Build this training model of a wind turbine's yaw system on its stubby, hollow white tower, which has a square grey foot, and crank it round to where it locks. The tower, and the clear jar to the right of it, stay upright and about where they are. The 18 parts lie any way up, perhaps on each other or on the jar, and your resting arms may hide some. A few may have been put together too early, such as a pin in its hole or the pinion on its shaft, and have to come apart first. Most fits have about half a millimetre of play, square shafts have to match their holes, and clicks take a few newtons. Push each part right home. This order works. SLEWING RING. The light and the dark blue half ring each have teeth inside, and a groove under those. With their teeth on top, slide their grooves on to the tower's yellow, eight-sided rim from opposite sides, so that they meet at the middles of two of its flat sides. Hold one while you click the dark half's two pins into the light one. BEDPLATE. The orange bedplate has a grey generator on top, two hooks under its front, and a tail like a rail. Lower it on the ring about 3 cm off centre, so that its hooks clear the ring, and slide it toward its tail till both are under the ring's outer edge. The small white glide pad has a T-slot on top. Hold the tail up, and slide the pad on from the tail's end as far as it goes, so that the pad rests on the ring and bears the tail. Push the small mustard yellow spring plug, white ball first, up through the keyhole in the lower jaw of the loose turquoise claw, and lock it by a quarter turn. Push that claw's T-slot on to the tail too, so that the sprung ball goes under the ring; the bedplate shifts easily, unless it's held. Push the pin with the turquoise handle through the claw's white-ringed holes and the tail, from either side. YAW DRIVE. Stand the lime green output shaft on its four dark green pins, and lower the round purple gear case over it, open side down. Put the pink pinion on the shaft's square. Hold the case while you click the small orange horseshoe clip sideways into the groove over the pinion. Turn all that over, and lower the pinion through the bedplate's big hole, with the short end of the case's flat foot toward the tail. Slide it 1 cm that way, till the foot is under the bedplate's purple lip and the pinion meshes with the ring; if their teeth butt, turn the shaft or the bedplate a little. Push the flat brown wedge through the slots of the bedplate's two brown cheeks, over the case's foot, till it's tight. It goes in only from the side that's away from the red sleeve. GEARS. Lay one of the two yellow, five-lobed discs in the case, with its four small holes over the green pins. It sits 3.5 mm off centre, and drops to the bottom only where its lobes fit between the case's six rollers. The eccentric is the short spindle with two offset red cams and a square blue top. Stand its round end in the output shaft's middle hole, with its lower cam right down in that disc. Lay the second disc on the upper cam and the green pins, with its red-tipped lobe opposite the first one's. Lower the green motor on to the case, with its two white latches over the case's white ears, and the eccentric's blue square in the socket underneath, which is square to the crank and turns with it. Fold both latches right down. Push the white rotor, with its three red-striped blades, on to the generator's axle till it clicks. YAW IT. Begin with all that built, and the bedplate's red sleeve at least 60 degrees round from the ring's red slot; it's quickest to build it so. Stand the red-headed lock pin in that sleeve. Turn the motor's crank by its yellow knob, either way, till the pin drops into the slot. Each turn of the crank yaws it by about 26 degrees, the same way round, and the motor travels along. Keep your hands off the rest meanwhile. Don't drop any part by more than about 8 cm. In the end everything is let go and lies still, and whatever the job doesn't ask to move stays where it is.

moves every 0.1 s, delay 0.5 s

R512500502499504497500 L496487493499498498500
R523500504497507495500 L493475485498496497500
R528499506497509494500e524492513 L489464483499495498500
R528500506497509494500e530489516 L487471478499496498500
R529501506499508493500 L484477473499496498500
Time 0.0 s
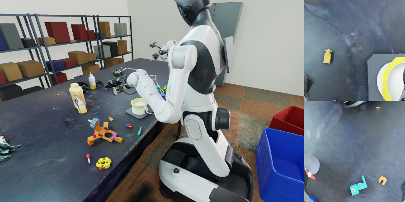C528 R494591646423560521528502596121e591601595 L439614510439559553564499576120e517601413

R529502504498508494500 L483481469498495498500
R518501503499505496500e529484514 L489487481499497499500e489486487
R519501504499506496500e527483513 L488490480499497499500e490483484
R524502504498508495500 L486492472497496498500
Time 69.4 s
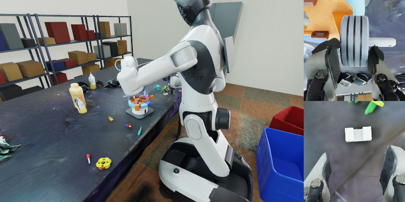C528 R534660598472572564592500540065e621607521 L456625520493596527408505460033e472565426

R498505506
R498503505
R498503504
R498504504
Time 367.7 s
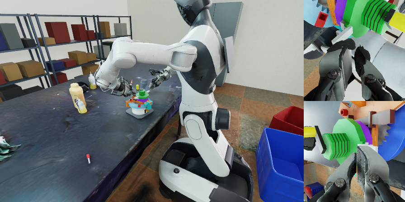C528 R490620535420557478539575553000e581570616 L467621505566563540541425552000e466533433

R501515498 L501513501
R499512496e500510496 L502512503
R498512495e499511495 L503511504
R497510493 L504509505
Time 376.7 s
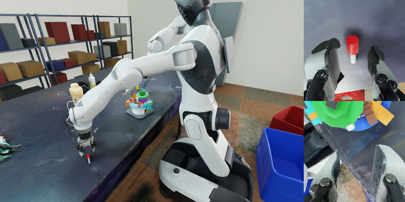C528 R489603535477596487452500588041e555510593 L409666404498599484587510549033e471553421

L500504500
L500502501499500500467
L500501501500500500467
L500501501500500500479
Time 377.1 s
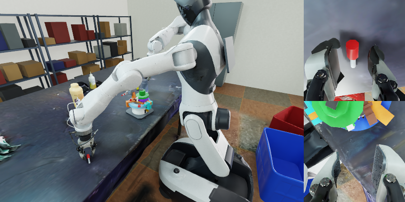C528 R489603535477596487452500588041e555510593 L409668404498599484587510549033e471556422

L500501501500500500487
L500501501500500500487
L500500501500500500487
hold
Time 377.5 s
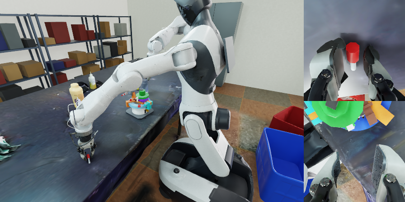C528 R489603535477596487452500588041e555510593 L409669404498599484587510549018e471557423

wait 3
L500496501
L500493501
L499484498
L499478497
L498470514505502502490
L499466532510505503490
L500478540512506502490
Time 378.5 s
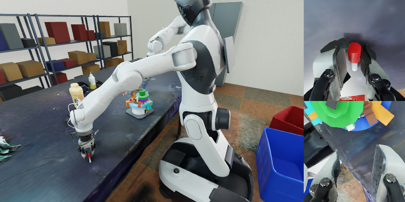C528 R489603535477596487452500588041e555510593 L410669405498599484587509549014e471557423

L501493540512506502490
L502501537511507502490
L503502535510506502490
L504503536510506501490
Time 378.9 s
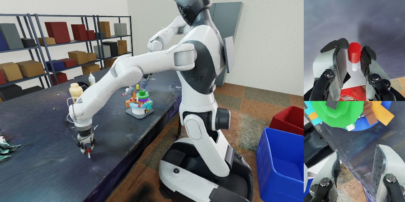C528 R489603535477596487452500588041e555510593 L410662406497599485588509547014e471549418

L505503536510506501490e503506496
L506503535510506501490e503506495
L507502536512505501490
L508501535511505501490
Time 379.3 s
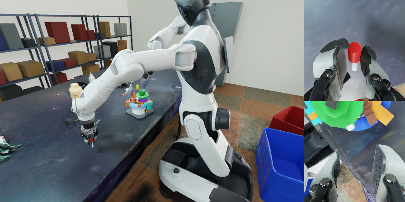C528 R489603535477596487452500588041e555510593 L410657424493600504592505539014e473543413

L509500534510505501490
L510498534510506501490
L510497534510506501490
L510496534511505500490
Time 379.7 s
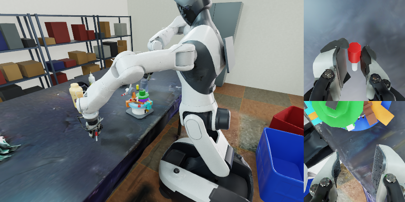C528 R489603535477596487452500588041e555510593 L412658439492598520595501532014e474544413

L511495534511505500490
L512494534510506500490
L513492534510506501490
L513490533511506501490e503505496
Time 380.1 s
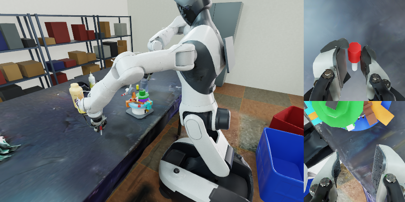C528 R489603535477596487452500588041e555510593 L415657454493593535597499524014e474545413

L514489532511505500490e503506496
L514487530511504499490
L515486530511505500490
L515486529511506500490
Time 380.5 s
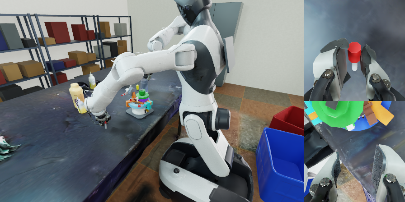C528 R489603535477596487452500588041e555510593 L419655468495587550599496516014e473546413

L516485527510506500490
L516483527510505500490
L516481528511505500490
L520476531514506499490
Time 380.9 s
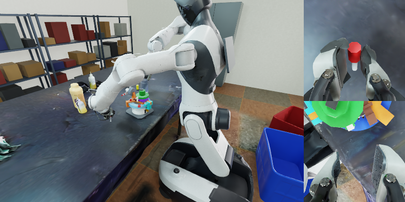C528 R489603535477596487452500588041e555510593 L425650482499577563600495508014e474547413

L525472534516508499490
L528468535516509499490
L529467533516508499490
L530467530517508498490e502507499
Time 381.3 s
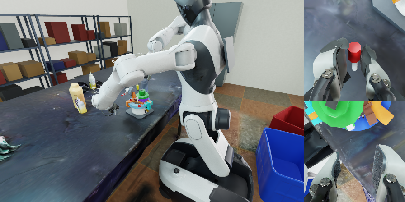C528 R489603535477596487452500588041e555510593 L431643494505567574600494499014e474548413

L531469528517509498490e501510501
L523485519512506499490
L514499511507504499490
L509506505504503499490
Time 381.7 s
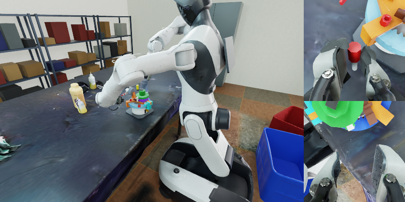C528 R489603535477596487452500588041e555510593 L441631508514548586599495487014e474548413

L506505503503502499490
L505504503503501500490
L505504503503501500490
L505504503503502500490
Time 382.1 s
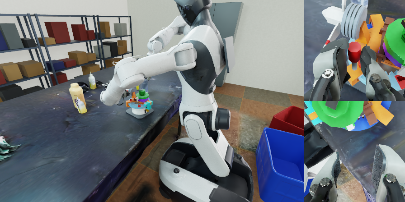C528 R489603535477596487452500588041e555510593 L450621517523530592597497477014e474551414

L505504502503502500490
L502503501
L500503500
L498501499
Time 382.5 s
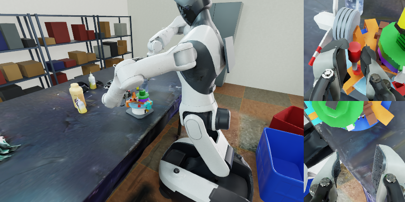C528 R489603535477596487452500588041e555510593 L454623520527524593596498473014e473554417

L499501499
hold
hold
hold
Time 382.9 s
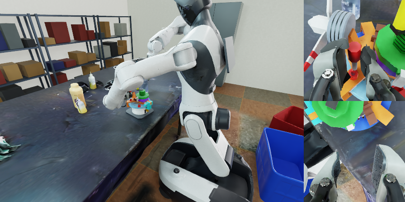C528 R489603535477596487452500588041e555510593 L456624521529521593596499471014e472556418

L499504499
L499507499
L500508500
L500508500499501500490
L500508500
L501507500
L501507500
L501507500
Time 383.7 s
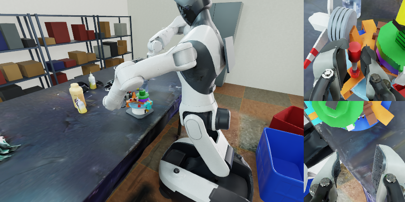C528 R489603535477596487452500588041e555510593 L456625521529521594596499471014e472556419

L501505499
L500503499
L500502499
L500502499
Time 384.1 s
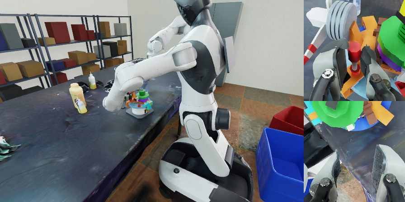C528 R489603535477596487452500588041e555510593 L455628521529521593595499470014e472558421

L500502499
hold
hold
L500505499
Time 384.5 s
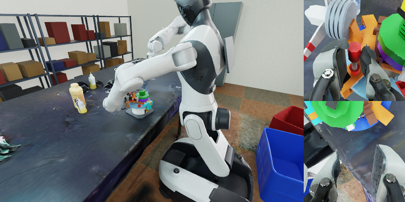C528 R489603535477596487452500588041e555510593 L456629521529521593595499470014e472558421

L500508499
L500510499
L500506499
L500506500
L500507500
L500509499
L500506499
L500504500
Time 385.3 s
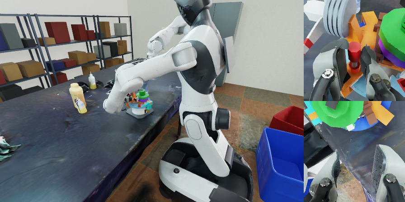C528 R489603535477596487452500588041e555510593 L456631521529521593595499470014e472560423

hold
hold
hold
hold
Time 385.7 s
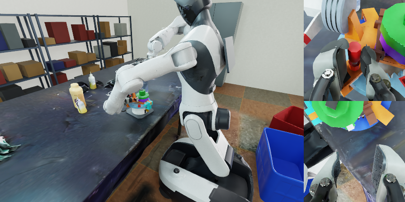C528 R489603535477596487452500588041e555510593 L456634521529521593595499470014e472561424

L500500499500500500514
L500500499500500500512
L500500500500500500510
hold
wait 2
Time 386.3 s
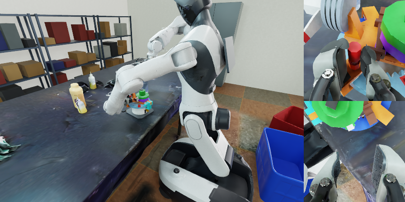C528 R489603535477596487452500588041e555510593 L456634521529521593595499470015e472562424

hold
L498498494
L496496488
L492495476
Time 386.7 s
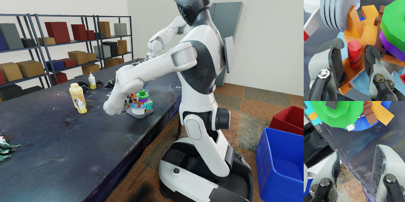C528 R489603535477596487452500588041e555510593 L456635520529522593595499470025e472562424

L489493469
L490496477
L491491479
L492484475499501501500
L490483474
R490500491501500499500 L492481476499501501500
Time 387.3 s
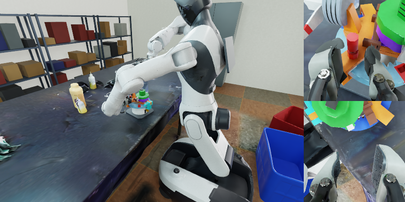C528 R489603535477596487452500588041e555510593 L454633514530521593595499470025e472560421

R480500481 L495478475
R474500475 L493476473500500501500
R474500476 L495476472
R474500476e479515481 L497476472
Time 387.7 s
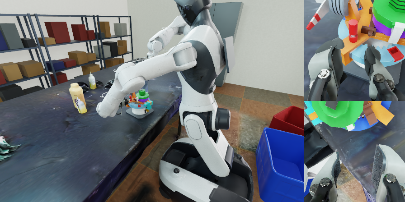C528 R489603535477596487452500588041e554510592 L450629504530523593595499470025e474556416

R476500478e481516482 L498478474
R485501484 L499485484
R494501493 L500488487
L502489487501499499500
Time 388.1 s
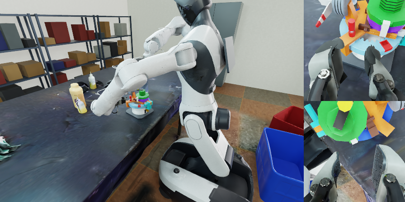C528 R481603528478597488452499588041e548511586 L448620494531524592595500468025e477551409

L501489487
L502491490
L502492492
L501494493
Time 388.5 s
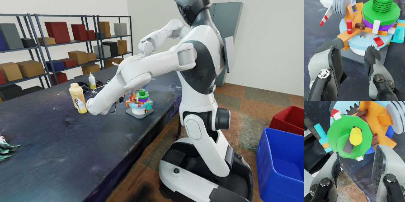C528 R473603521478597488452500588041e542515580 L447613485530524592595500469025e481547402

L501494494501500499500
L501494495
L500495494
L501495495
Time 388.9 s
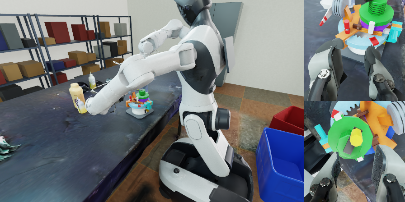C528 R473603521478597488452500588041e542516579 L448610481530523593595499470025e484545399

L500496497
L500498499
hold
hold
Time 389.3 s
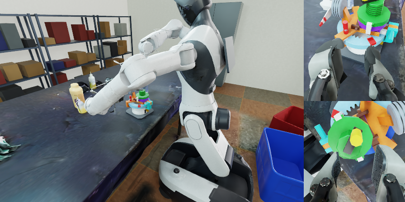C528 R473603521478597488452500588041e542516579 L448608478530522593595499470025e485544397

hold
R498505500
R497511499
R497516498
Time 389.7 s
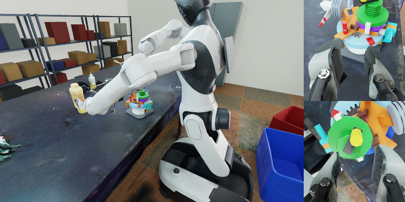C528 R473603521478597488452500588041e542516579 L449607477530522593595499470025e486544396

R497516498
R497513499
R497510499
R498509499
R498508499
R499505500
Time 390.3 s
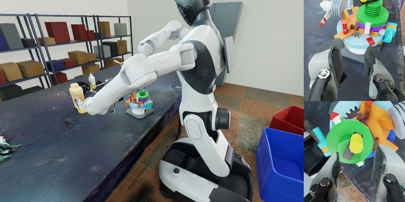C528 R472607520478597488452500588041e540518579 L449607477530522593595499470025e486544396

R499505500
R498506499
R499505499
R499503500e498507502
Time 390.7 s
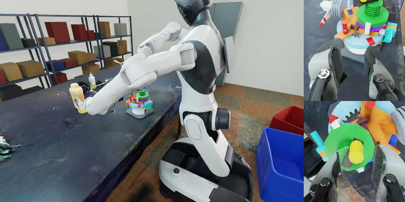C528 R471611520478597488452500588041e539520578 L449607477530522593595499470025e486544396

R499502500500499500460e499506503
R500501500500500500460
R499500501500500500472
R500499501500500500482
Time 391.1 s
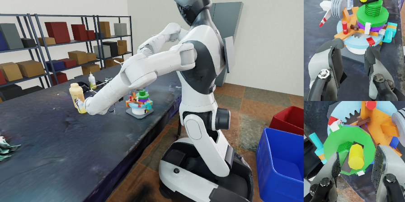C528 R471613519478597488452500588041e538522577 L449607477530522593595499470025e486544396

R500499501500500500482
R500500501500500500482
R499499500
R500499500
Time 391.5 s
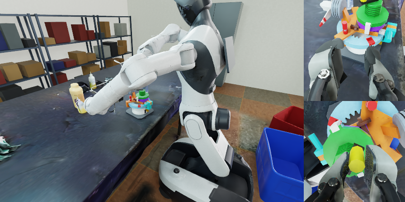C528 R471614519478597488451500587019e538523578 L449607477530522593595499470025e486544396

R500500500
hold
R501500495500500500508
R501500490
R502500487
R501500492
R502500494
R504500494
R505500492
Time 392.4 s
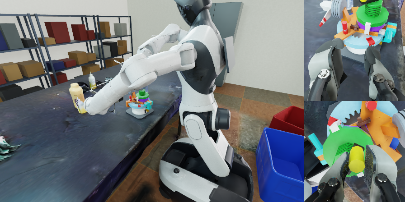C528 R471614519478597488451499587019e538523577 L448607477530522593595499470025e486544396

R506500491
R505500492e499505502
R503500495e499505502
R501500497
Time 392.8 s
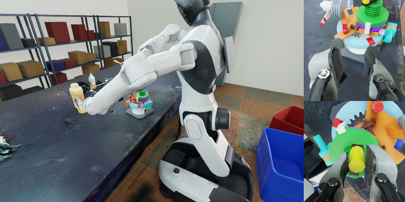C528 R471614517478597489451499587019e537523576 L448607477530522593595499470025e486544396

hold
hold
R506500495
R513500490
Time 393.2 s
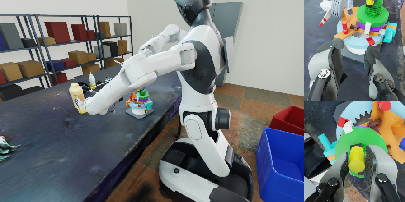C528 R473614514478597489451499587019e537524576 L448607477530522593595499470025e486544396

R518500491
R520500494
R521500500
R522500504e507501516
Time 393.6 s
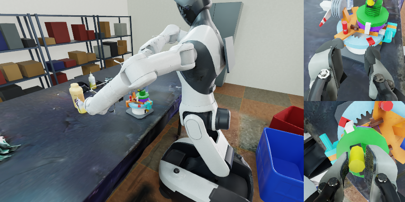C528 R474614513478597488451499587019e537524576 L448607477530522593595499470025e486544396

R520500509e509502519
R518500512
R514500517
R510500520
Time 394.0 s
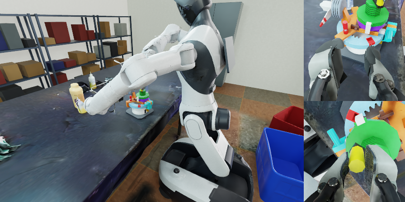C528 R480614511478597489451499587019e538523578 L448607477530522593595499470025e486544396

R504500521
R500500522
R495500522
R491500522
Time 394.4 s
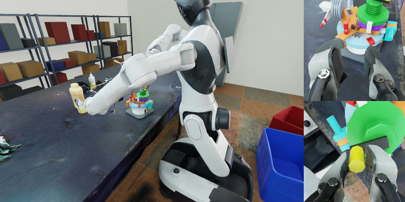C528 R487614515478597488451500587019e541523585 L448607477530522593595499470025e486544396

R485500518e502507507
R482500516e500509504
R481500508
R480500504
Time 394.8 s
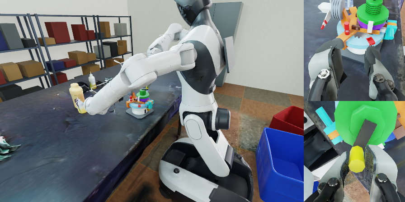C528 R489614523478597487450500587019e545523590 L448607477530522593595499470025e486544396

R480500498
R480500494
R483500489
R486500486
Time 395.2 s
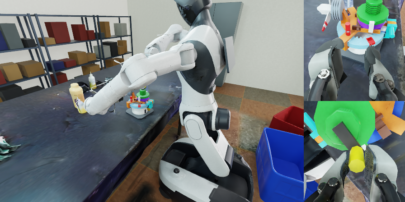C528 R484614529478597488451500587019e546524592 L448607477530522593595499470025e486544396

R490500483
R494500481
R499500479e493508491
R503500479e494508493
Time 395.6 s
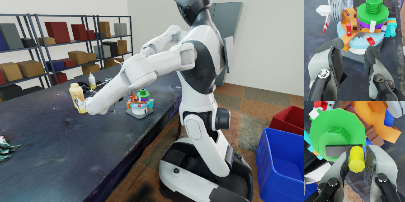C528 R476614529478597488451500587019e543526588 L448607477530522593595499470025e486544396

R509500480
R513500482
R517500485
R519500488
